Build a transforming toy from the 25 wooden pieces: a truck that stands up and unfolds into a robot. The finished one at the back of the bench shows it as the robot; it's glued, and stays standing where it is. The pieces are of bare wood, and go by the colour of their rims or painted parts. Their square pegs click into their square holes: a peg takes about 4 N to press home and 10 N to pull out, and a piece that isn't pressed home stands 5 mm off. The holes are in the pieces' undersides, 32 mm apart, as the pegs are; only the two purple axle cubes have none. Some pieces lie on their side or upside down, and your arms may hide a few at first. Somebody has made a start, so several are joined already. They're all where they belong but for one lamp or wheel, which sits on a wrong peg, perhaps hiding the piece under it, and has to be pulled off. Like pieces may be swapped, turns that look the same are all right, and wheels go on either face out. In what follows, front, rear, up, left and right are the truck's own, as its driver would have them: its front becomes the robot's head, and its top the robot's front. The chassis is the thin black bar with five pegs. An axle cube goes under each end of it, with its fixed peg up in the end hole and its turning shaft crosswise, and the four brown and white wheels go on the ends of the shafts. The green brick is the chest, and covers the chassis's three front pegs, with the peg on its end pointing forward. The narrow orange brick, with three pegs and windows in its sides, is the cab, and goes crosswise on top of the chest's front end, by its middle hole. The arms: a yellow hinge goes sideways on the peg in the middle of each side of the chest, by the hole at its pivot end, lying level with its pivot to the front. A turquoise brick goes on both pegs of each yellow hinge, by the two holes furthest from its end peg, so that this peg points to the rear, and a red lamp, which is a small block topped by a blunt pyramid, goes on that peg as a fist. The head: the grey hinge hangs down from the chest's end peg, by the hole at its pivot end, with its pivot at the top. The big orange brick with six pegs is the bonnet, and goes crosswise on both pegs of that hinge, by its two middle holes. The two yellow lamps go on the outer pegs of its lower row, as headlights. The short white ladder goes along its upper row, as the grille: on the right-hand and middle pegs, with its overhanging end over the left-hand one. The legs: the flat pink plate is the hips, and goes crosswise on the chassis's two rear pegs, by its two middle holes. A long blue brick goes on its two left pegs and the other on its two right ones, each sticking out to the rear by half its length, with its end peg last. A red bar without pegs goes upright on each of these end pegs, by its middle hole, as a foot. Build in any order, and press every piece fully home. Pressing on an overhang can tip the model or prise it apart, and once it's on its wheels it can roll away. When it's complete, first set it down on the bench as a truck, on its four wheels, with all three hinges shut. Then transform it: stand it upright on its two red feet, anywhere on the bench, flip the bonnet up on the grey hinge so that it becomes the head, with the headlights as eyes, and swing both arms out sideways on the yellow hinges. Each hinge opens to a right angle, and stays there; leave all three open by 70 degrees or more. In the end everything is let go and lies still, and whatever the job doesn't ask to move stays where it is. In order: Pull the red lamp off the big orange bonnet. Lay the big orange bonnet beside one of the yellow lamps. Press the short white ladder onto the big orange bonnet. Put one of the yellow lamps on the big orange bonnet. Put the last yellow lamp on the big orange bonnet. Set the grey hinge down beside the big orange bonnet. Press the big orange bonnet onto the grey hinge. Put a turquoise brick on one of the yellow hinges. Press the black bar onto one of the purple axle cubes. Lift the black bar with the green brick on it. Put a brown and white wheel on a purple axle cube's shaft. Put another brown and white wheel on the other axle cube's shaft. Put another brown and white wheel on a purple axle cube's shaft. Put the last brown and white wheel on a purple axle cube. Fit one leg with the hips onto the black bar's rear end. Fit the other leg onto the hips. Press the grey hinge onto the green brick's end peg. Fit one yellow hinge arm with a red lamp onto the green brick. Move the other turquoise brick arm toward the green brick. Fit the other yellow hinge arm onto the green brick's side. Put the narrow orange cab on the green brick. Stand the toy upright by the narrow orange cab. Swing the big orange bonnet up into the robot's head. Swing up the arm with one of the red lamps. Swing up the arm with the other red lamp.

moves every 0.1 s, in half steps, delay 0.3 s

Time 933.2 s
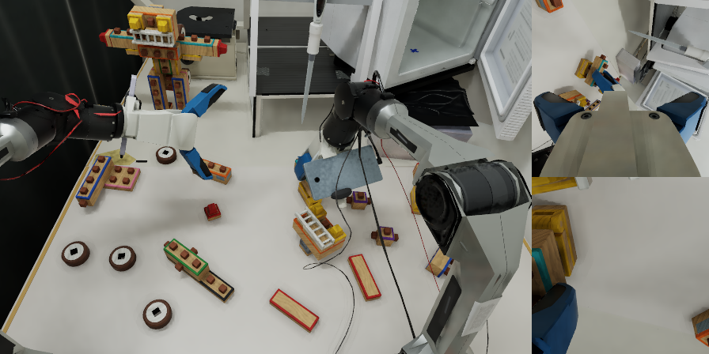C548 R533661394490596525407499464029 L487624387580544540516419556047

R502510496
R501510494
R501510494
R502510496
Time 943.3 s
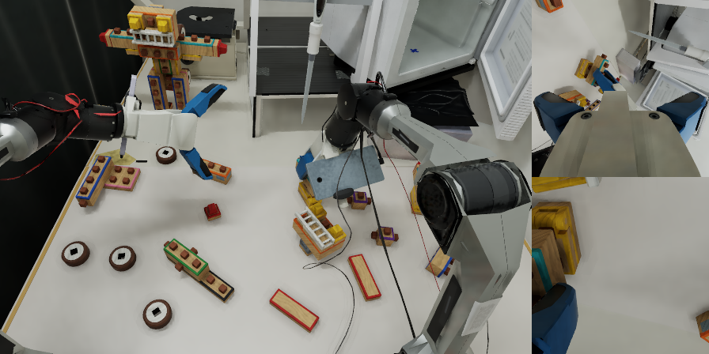C548 R534661395489596526407499464029 L487624387580544540516419556047

R502512496
R503512498
R503512498
R502512499
R500512497
R501512494
R499514493
R500514490
R499514488
R500514487
R500514484
R500512484
R499512483
R499512483
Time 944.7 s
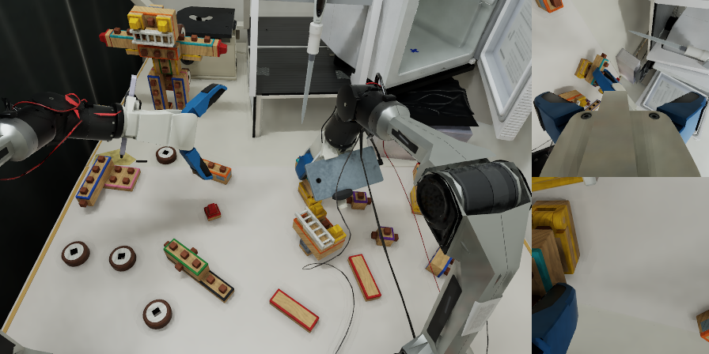C548 R534661396489596526407499464029 L487624387580544540516419556047

R499512486
R500512490
R502512493
R503512495
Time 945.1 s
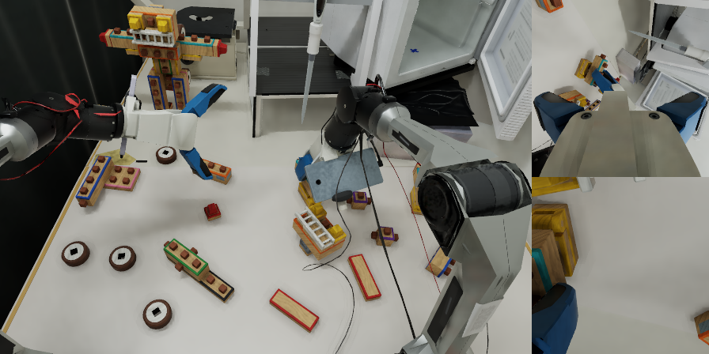C548 R533661395489596526407499464029 L487624387580544540516419556047

R503512498
R503512498
R503512498
R502510496
R500512497
R502512496
R501512494
R501512494
R502510496
R501510494
R501508494
R501510494
R501508494
R501508494
R501508494
R501506494
R501506494
R502506496
R502506496
R500506497
R500504497
R500504497
R500504497
R502504499
R502504499
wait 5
R502492499
R502482499
R500484500
R500484500
R500484500
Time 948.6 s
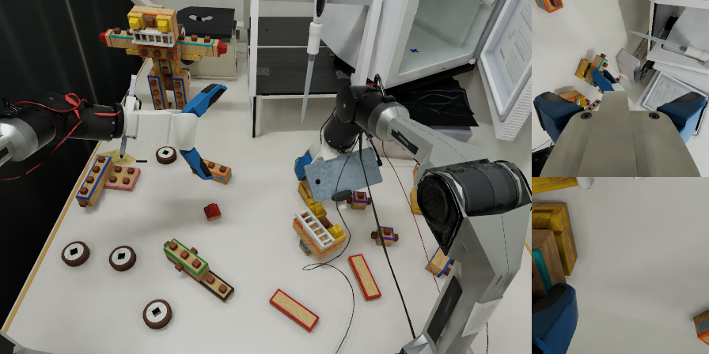C548 R533661395489596526407499464029 L487624387580544540516419556047

R500484500
R500484500
R500484500
R501484502
R500486503
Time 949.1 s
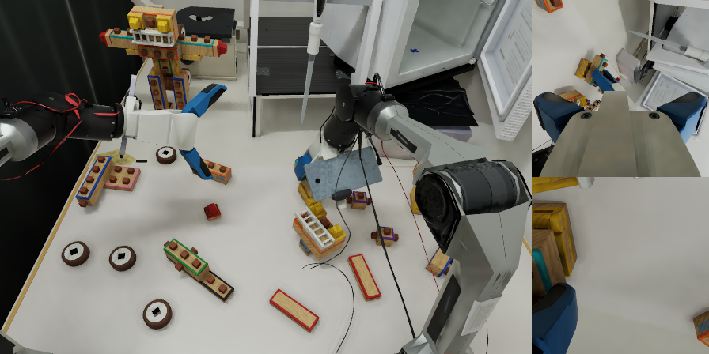C548 R533662395489596525407499463029 L487624387580544540516419556047

R499484508507500502490
R497482512508500501490
R499484511508500501490
R497486510507500502490
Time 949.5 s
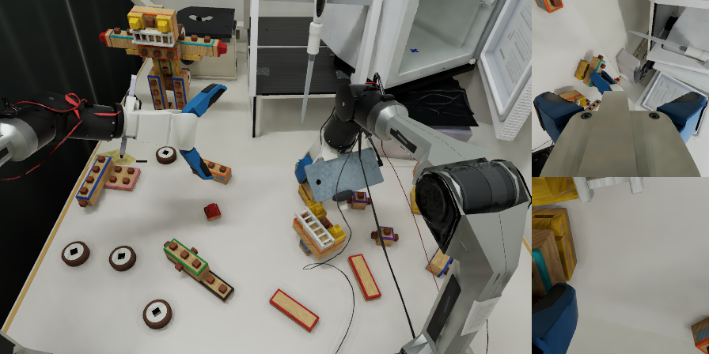C548 R533662393490597523407499463029 L487624387580544540516419556047

R497488510506500501490
R498492507
R499496506
R501496504
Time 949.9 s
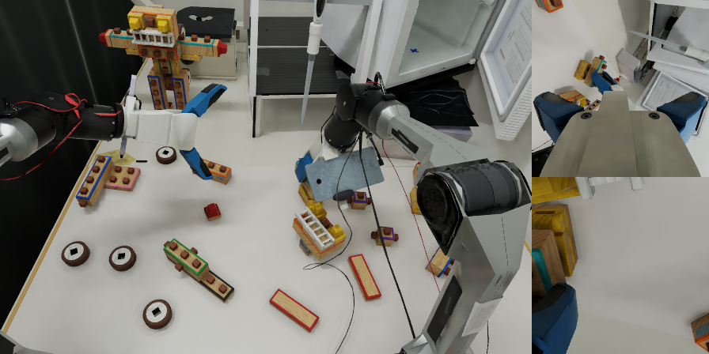C548 R533661394489597524407499463029 L487624387580544540516419556047

R500498503
hold
hold
hold
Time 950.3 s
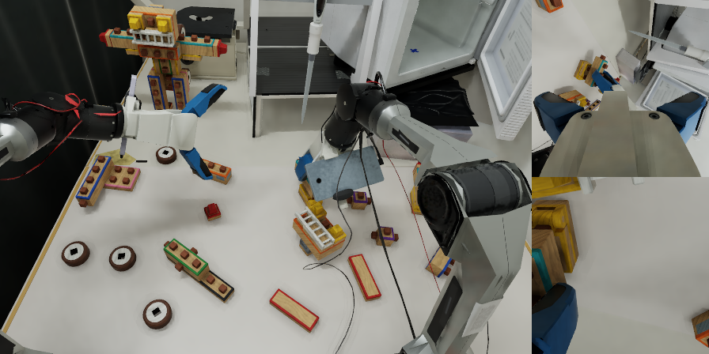C548 R533661394489596525407499463029 L487624387580544540516419556047

hold
R501500494
R501500489
R503500488
R503502490
R501502494
R500504497
R500504497
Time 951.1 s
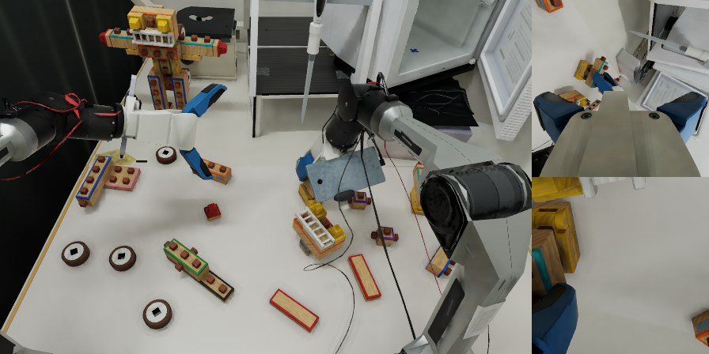C548 R534660393489596526407499463029 L487624387580544540516419556047

hold
hold
hold
hold
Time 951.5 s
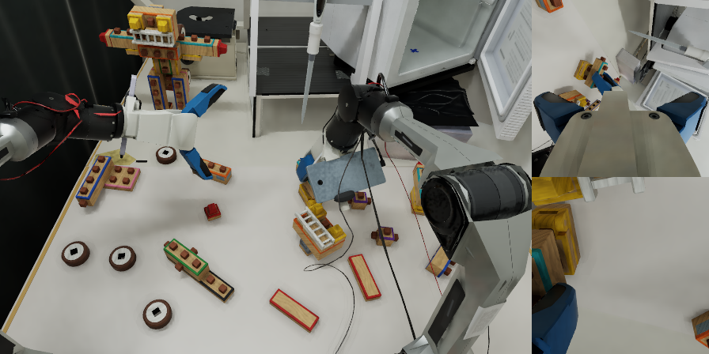C548 R534660393489596525407499464029 L487624387580544540516419556047

R497500500
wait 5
R500506500502500499490
R500512500
R499516498
R499514498
R500510500
R502506499
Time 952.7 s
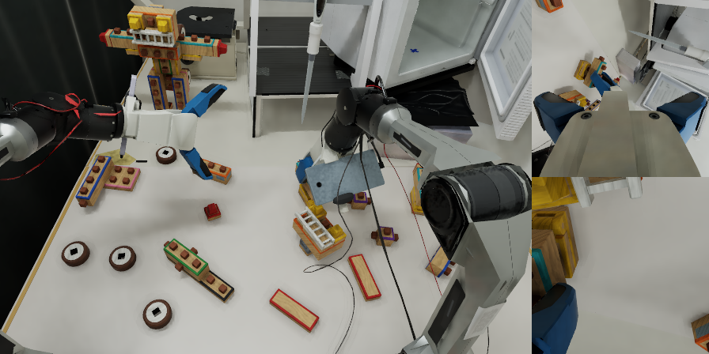C548 R533661393490596526407500463029 L487624387580544540516419556047

R502504499
R502504499
R502504499
R502504499
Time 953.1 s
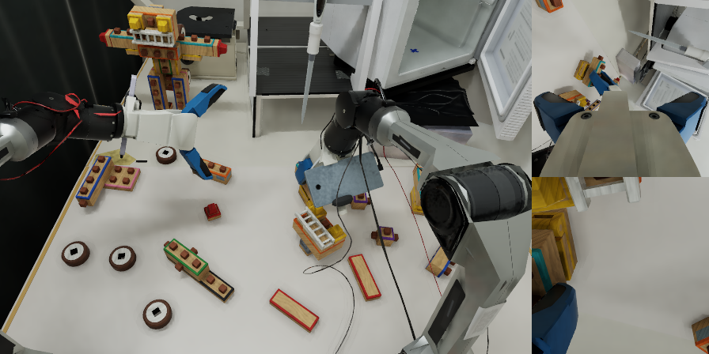C548 R533662393490596526407500463029 L487624387580544540516419556047

R502504499
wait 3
R505528483493500498490
R511554469485500494490
R514568456479500493490
R520584441473500491490
R520582441473500491490
R520580441473498491490
R518576442473498491490
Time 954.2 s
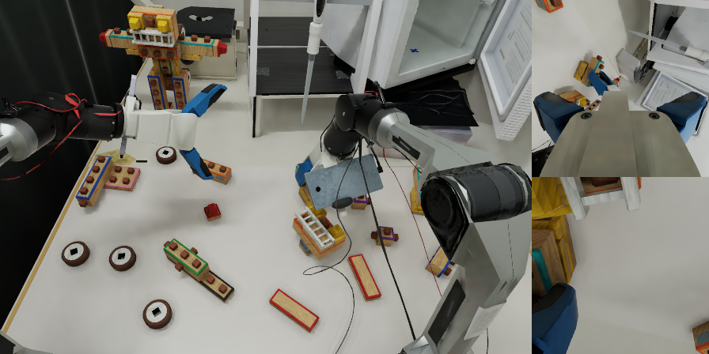C548 R534664392490596526407500464029 L487624387580544540516419556047

R517572444473498491490
R508542468483500495490
R500512490494500499490
R499498498499498498490
R496484508503498500490
R498486504
R498490501
R498492501
R500492500
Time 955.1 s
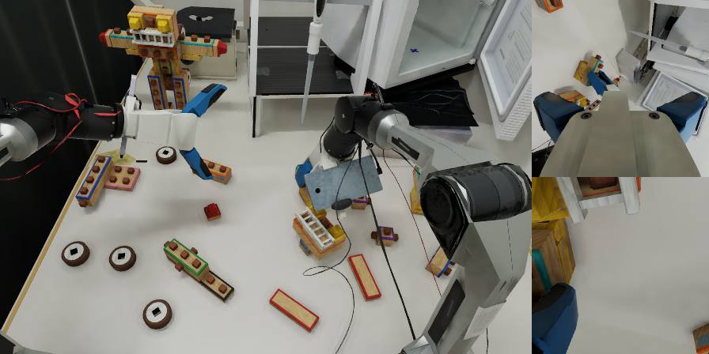C548 R534664392490596527407500464029 L487624387580544540516419556047

R500492500
R500492500
R498492501
R498494501
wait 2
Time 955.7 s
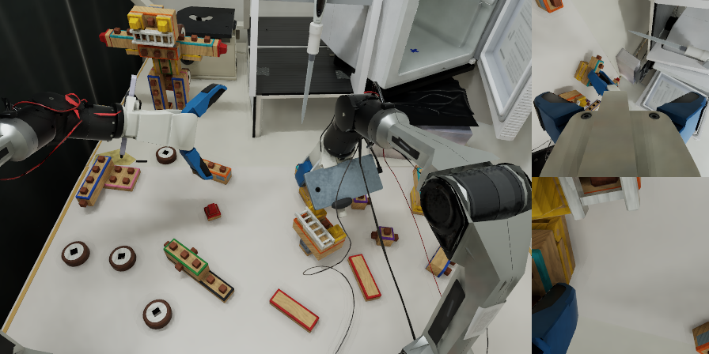C548 R533664392490596526407500464029 L487624387580544540516419556047

hold
R501500502500500500525 L483486514503494500500
R501498502500500500525 L467470526507486499500
R500478497501500502520 L454458536510480500500
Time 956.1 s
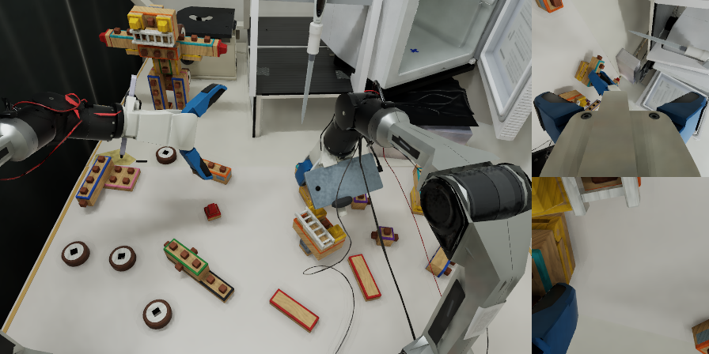C548 R533663393490596526407500464029 L487624387580544540516419556047

R500458490 L447448539513478500500
R484438490504500505500 L462460530510484500500
R467428490506500508500 L478476517506490501500
R463436491506500508500 L489488509504494502500
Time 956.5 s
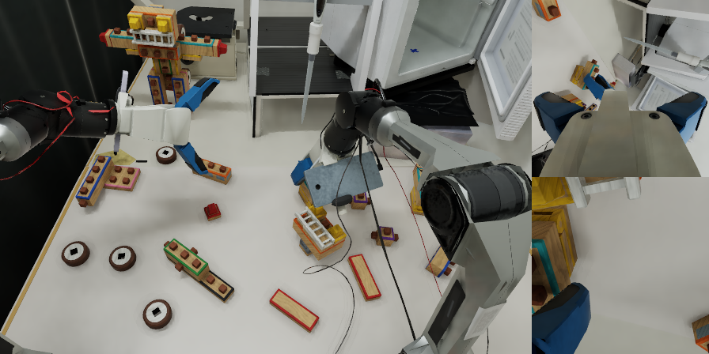C548 R533662393490596527407500463053 L484622389579543544513418556047

R453436491506498511500 L492490506
R449436487507498512500 L494492505
R445434485507498515500 L495494504
R438436480507498515500 L497496502
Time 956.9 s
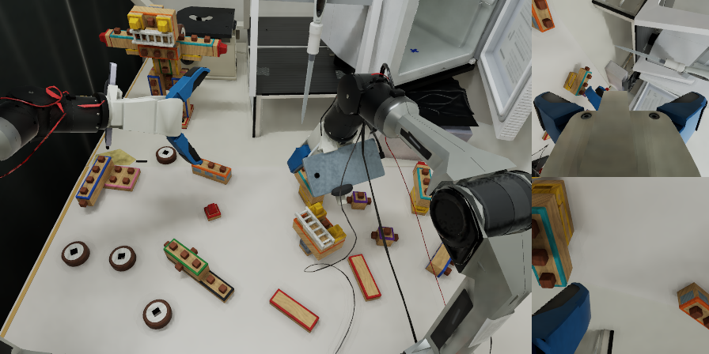C548 R529650393487594531407500462053 L480618392576541550509416554047

R434438478505498516500 L498496501
R432440475505496516500
R427454468501492514500
R420468463500490510500
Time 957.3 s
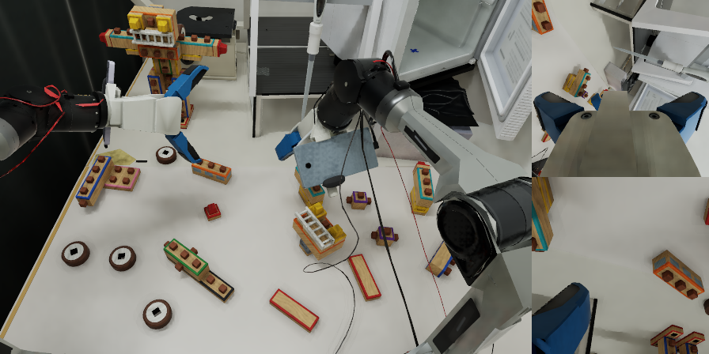C548 R521639391481591536408496460053 L479617393575541552509416553047

R418478460499488508500
R415496457497486505500
R421510458496486501500
R421522458493484498500
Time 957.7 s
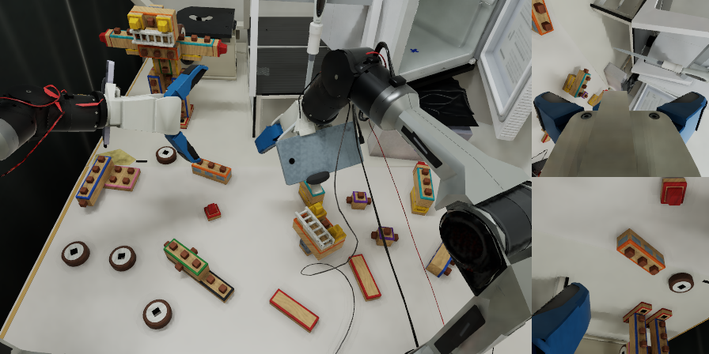C548 R509631387474589537411492455053 L479617393575541552509416553047

R427540458492484493500
R432552459493484491500
R437556458493484488500
R438558457493484488500
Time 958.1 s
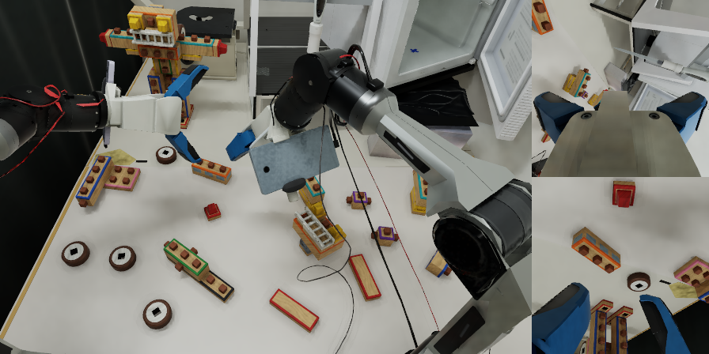C548 R495630380469589534416490447053 L479617393575541552509416553047

R440556456496484488500
R441556455496484488500
R443556453496484488500
R443558453496484488500
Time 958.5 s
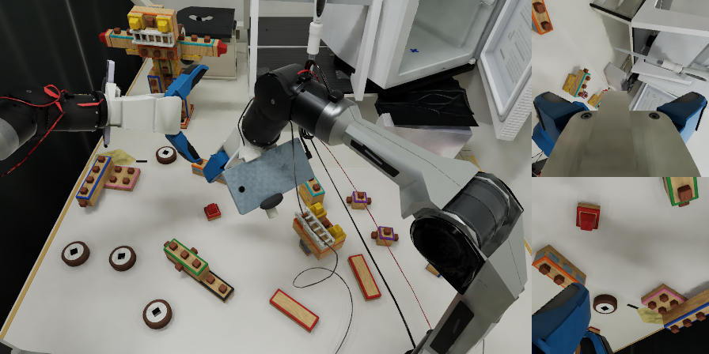C548 R485638372471592528421493439053 L479617393575541552510416553047

R443556453499484488500
R445556449499484488500
R449554448500484490500
R454548455501486492500
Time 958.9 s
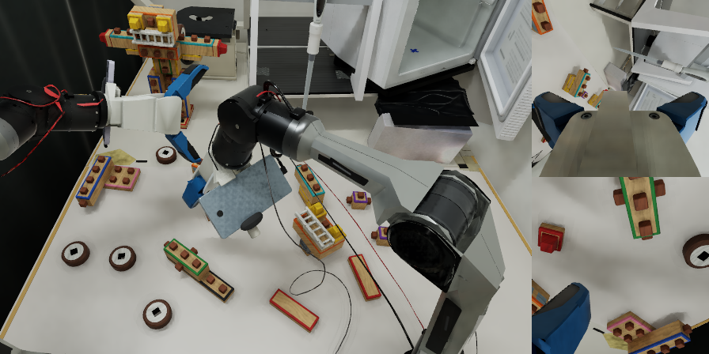C548 R476646364475594523427497431053 L479617393575541552509416553047

R463540466501490494500
R471536472501492494500
R477532477501494494500
R480528480501494494500
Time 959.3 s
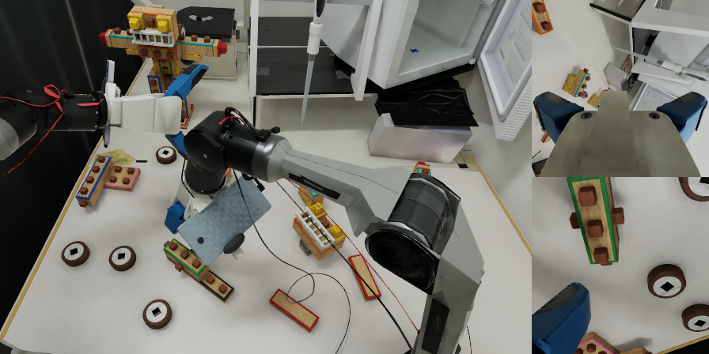C548 R468652355478596520434501425053 L479617393575541552509416553047

R480524485500494497500
R484522487
R486522488500496497500
R486522488
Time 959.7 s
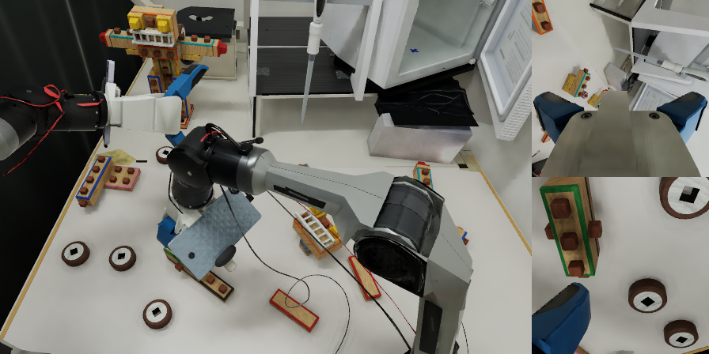C548 R465656351481596519438503422053 L479617393575541552509416553047

R487524487500496497500
R489522489
R491518495
R493516498
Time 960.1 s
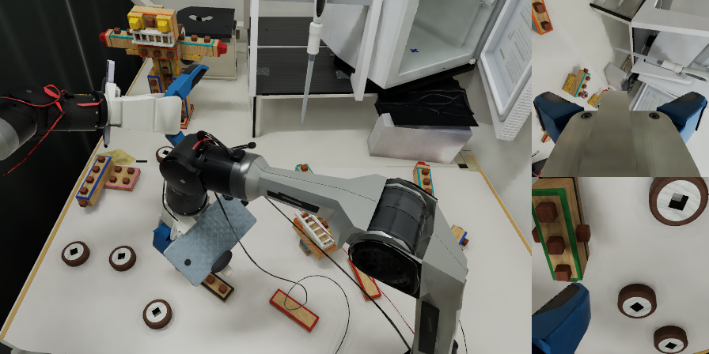C548 R463658348481596519440504420053 L479617393575541552509416553047

R497518500
R497516500
R497516500
R497516500
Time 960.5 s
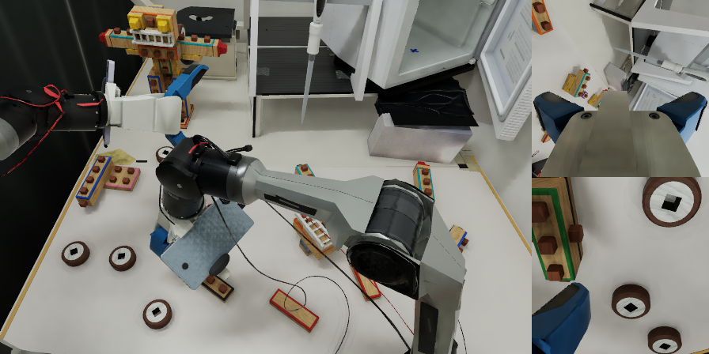C548 R462658347481596519441504420053 L479617393575541552509416553047

R499514498
R500510497
R502506499
hold
hold
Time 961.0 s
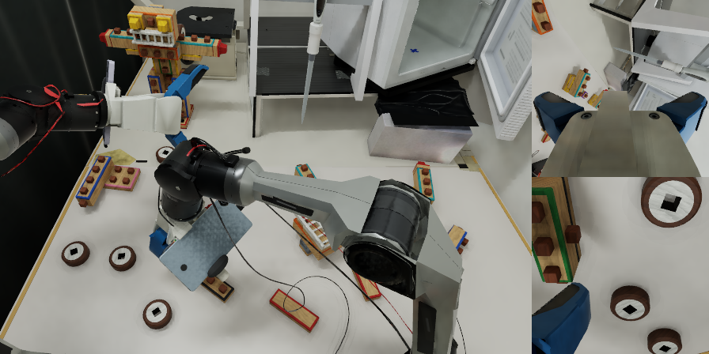C548 R462659347481596519441504420053 L479617393575541552509416553047

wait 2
R500520503500500497500
R499534506
R499538506
R498534507
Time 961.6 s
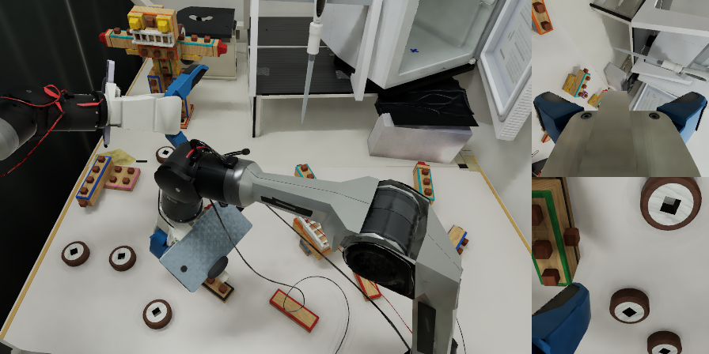C548 R462660347481596519441505420053 L479617393575541552509416553047

R498528507
R498522507
R498520507
R497516505
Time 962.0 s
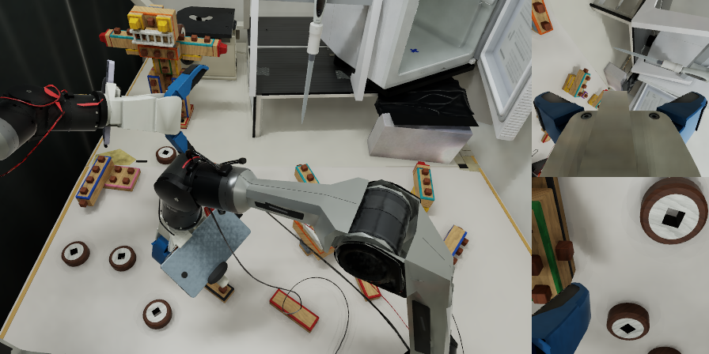C548 R461666347483597519441505419053 L479617393575541552509416553047

R499516506
R499516506
R499516506
R499510506
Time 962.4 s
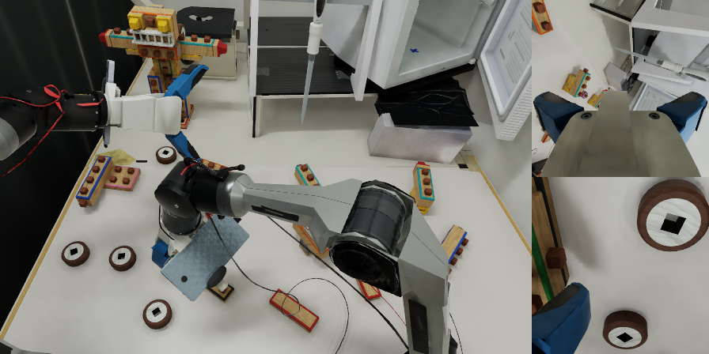C548 R461670348482597519441505419053 L479617393575541552509416553047

R502504506
R502500506
R502500506
R502500506
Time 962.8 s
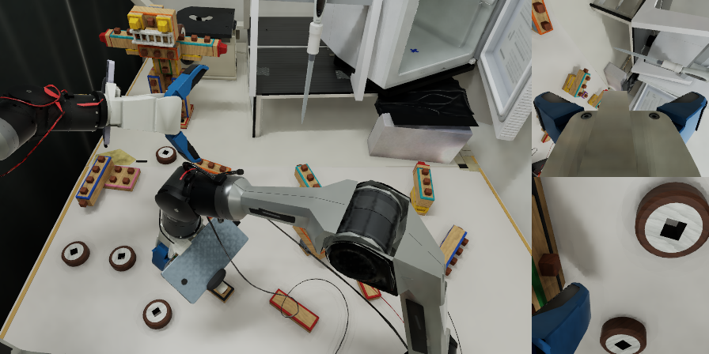C548 R460672348482597519441505419053 L479617393575541552509416553047

R502500506
R502500506
hold
hold
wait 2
